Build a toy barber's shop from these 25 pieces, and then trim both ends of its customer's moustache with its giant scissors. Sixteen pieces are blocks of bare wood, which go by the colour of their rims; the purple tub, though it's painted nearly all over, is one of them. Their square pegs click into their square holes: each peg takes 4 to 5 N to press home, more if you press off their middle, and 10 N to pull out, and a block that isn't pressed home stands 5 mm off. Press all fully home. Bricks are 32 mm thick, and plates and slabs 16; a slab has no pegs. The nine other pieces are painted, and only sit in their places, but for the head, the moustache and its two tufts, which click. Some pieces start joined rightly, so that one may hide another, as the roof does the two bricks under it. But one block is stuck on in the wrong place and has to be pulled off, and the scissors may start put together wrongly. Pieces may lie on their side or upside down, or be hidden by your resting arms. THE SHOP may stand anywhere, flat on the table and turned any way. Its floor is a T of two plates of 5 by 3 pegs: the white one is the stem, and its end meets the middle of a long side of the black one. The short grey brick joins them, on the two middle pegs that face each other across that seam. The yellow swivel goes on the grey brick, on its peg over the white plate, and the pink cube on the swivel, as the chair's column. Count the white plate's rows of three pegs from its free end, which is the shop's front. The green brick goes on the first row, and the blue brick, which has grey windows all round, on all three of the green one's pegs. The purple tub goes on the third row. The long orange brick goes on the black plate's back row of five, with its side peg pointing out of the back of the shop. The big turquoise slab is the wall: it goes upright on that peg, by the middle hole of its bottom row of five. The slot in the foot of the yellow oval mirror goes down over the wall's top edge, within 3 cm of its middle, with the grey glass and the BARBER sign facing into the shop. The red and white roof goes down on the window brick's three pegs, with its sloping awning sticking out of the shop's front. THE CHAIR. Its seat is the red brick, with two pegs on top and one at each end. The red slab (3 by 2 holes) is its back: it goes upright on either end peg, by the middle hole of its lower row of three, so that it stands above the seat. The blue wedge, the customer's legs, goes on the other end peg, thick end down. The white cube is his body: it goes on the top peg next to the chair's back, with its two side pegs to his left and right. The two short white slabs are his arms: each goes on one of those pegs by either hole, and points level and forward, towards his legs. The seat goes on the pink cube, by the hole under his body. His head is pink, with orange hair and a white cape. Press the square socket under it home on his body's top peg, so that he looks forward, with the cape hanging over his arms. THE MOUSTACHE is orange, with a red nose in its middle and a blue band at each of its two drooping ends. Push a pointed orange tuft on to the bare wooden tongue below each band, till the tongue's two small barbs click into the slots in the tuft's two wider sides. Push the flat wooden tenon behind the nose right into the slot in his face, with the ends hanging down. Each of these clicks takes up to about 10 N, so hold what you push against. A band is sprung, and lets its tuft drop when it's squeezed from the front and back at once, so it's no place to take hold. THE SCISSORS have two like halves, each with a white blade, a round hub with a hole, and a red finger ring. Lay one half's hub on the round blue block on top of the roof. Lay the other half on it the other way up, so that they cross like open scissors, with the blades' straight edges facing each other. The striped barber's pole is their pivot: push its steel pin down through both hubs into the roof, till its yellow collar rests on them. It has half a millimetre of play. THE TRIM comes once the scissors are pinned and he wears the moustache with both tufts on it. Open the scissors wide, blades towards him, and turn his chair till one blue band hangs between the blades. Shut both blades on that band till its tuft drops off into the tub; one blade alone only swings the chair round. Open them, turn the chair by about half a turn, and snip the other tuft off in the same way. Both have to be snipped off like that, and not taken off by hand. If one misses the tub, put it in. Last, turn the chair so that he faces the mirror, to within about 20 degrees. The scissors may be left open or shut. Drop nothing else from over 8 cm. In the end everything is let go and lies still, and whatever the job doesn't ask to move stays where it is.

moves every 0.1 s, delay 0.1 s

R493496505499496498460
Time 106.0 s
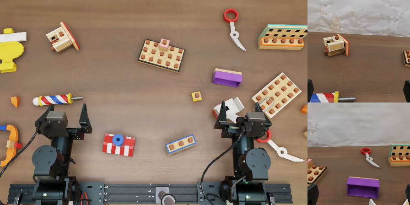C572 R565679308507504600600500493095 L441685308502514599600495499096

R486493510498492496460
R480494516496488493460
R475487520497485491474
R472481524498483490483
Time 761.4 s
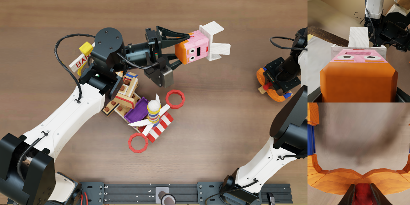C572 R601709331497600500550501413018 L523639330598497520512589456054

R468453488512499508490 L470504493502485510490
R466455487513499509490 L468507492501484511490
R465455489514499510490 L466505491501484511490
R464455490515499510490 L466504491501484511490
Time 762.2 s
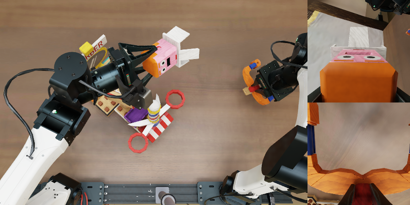C572 R581690323477596516549525417018 L503632319587508548510593465054

R462457489515499511490 L467505492500485512490
R462457489516499512490 L467503491500485511490
R463458489515499512490 L468500491500486511490
R463456492518499512490 L468498492501486510490
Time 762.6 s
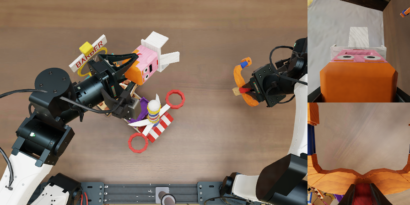C572 R570681319467591525547539421018 L493632314578516561507594467054

R463454496520499511490 L469497493501487510490
R466455499521499510490 L473496494501488509490
R466454498521499510490 L479494494501490508490
R466455496520499511490 L484494494501492507490
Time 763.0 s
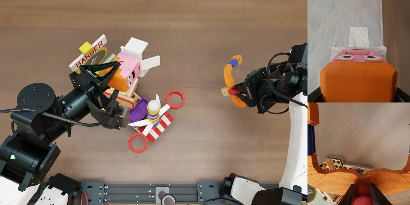C572 R560674315458584533543551425018 L484632310568521570504595468054

R465456494519499512490 L487493494502493507490
R464455492519498512490 L496493496502495505490
R463454492519498513490 L504492497502498503490
R464454492519498513490 L509492499
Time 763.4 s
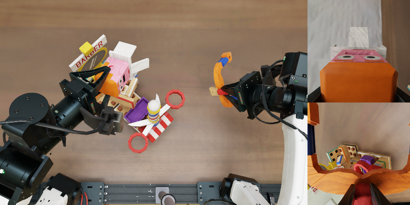C572 R550665312449576542538563432018 L479631308560525576501595468054

R464453492519499513490 L506491503
R464452492519499513490 L504490504
R467453493518499513490 L503489505
R467452494519500513490 L504488504
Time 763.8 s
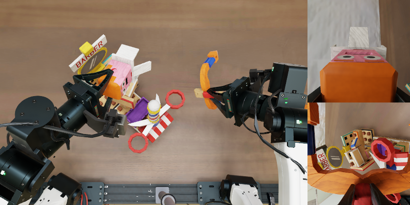C572 R538657308440565547532573440018 L480632306559527576499595467054

R467451495520501513490 L505488504
R471453496520502512490 L506488503502501499490
R473450498520504512490 L506488503502501499490
R474448499520504514490 L506489503502501498490
